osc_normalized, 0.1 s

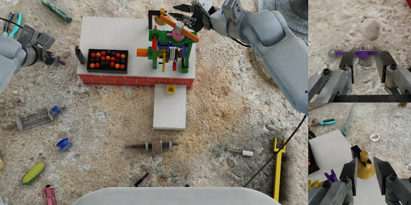R 639 -51 266, 46 73 -50, 85 -53 0, 24. L 592 362 36, 35 -20 -92, -50 -87 -1, 26. Camera 104 12 1201, 26 0 -97, -1 -100 0

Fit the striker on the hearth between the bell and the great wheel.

[0.000, 0.000, 0.000, 0.000, 0.000, 0.000, 0.50, -0.001, 0.000, 0.000, -0.052, -0.090, -0.007, 0.46]
